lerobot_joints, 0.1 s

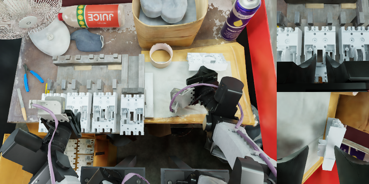R joints -13 89 24 24 -27 -106, 365 -171 43, 76 30 -58, 57 13 81, 56. L joints 52 50 28 -26 42 34, 214 253 117, 84 -2 -55, 0 -100 3, 20. Camera 144 8 706, 23 7 -97, 1 -100 -7
{"right_j1.pos": -12.6, "right_j2.pos": 89.3, "right_j3.pos": 24.2, "right_j4.pos": 24.4, "right_j5.pos": -27.1, "right_j6.pos": -105.9, "right_grip.pos": 65, "left_j1.pos": 51.7, "left_j2.pos": 49.6, "left_j3.pos": 28.4, "left_j4.pos": -26.2, "left_j5.pos": 42.1, "left_j6.pos": 34.1, "left_grip.pos": 23}

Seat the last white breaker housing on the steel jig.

{"right_j1.pos": -12.3, "right_j2.pos": 89.2, "right_j3.pos": 25.8, "right_j4.pos": 24.0, "right_j5.pos": -25.9, "right_j6.pos": -105.3, "right_grip.pos": 64, "left_j1.pos": 51.7, "left_j2.pos": 49.6, "left_j3.pos": 28.4, "left_j4.pos": -26.2, "left_j5.pos": 42.1, "left_j6.pos": 34.1, "left_grip.pos": 0}
